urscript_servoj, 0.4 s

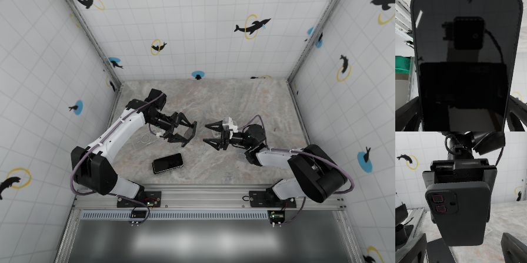R joints 33 83 24 68 -49 12, 227 -11 227, 15 98 10, 99 -14 -6, 67. L joints -22 87 74 -61 54 -111, 234 67 215, -14 -81 -57, 99 -15 -2, 74. Camera -120 2 852, 49 3 -87, 0 -100 -4
servoj([0.5809, 1.4509, 0.4139, 1.1926, -0.8555, 0.2069]) # right
rq_move(72) # right
servoj([-0.3845, 1.5165, 1.2889, -1.0615, 0.9381, -1.9354]) # left
rq_move(52) # left

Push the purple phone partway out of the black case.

servoj([0.5795, 1.4777, 0.4376, 1.2578, -0.8312, 0.1877]) # right
rq_move(73) # right
servoj([-0.3845, 1.5113, 1.2889, -1.0615, 0.9381, -1.9354]) # left
rq_move(163) # left
